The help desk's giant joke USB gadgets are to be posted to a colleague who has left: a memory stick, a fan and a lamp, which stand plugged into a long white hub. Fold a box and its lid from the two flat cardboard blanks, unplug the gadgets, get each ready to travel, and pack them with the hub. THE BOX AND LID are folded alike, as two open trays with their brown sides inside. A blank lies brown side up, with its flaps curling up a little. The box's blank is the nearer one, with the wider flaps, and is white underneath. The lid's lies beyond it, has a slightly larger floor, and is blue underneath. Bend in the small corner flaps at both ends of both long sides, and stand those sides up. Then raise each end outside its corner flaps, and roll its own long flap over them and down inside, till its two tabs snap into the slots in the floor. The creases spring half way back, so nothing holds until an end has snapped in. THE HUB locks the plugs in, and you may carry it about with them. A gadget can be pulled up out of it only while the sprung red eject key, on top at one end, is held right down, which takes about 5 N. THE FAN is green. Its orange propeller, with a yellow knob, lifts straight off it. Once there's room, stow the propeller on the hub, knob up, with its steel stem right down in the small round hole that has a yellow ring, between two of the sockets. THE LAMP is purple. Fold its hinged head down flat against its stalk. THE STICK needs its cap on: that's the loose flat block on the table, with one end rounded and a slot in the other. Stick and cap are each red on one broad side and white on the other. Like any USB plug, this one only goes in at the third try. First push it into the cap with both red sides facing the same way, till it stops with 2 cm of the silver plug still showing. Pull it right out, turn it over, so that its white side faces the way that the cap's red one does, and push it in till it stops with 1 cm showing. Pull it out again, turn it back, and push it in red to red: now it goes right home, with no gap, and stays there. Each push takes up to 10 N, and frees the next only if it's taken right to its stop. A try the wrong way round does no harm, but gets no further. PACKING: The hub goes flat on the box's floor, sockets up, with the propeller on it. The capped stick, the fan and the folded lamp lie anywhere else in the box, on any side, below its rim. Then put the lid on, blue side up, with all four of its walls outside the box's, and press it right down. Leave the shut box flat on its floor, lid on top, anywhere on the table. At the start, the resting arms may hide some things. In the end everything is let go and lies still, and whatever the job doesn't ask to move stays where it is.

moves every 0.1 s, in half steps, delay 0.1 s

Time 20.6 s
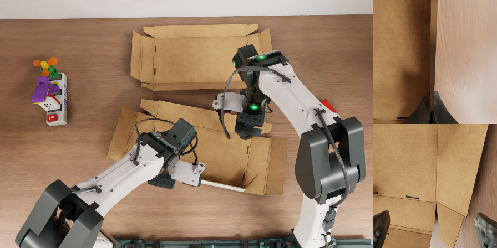C570 R539704326497599483520517596090 L484714291498600500479500402003

R507578507 L496516496
R507558496 L496516496
R511538483492500500500 L496516496
R505520472494500500500 L496516496
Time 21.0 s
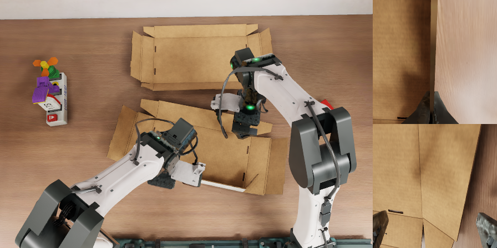C570 R539712327497598483520518596090 L484714291498600500479500402003

R501514459 L496516496
R504508462 L496516496
R502492480 L496516496
R497474486 L496516496
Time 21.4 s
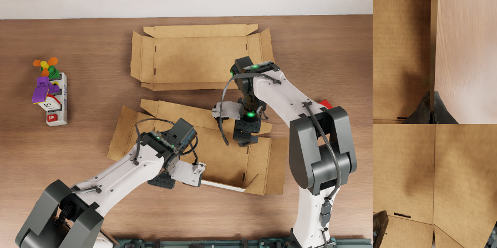C570 R540715322497598479520521596090 L484714291498600500479500402003

R495466476 L496516496
R492462465 L496516496
R489464459 L496516496
R488468449 L496516496
